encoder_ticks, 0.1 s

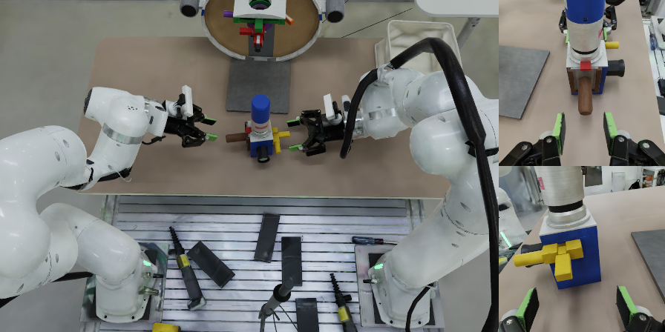R joints 29 8 -14 -147 95 106 -146, 371 -75 49, -6 97 -23, 99 4 -12, 87. L joints -25 -29 7 -162 -75 135 120, 346 147 127, 12 -81 -57, -99 -14 0, 47. Camera -245 18 1165, 42 2 -91, 2 -100 -1
2382,2142,1889,378,3130,3255,382,87,1759,1718,2125,201,1191,3588,3410,47

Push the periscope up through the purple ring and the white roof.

2390,2159,1899,381,3154,3261,338,87,1753,1736,2099,205,1199,3620,3388,47
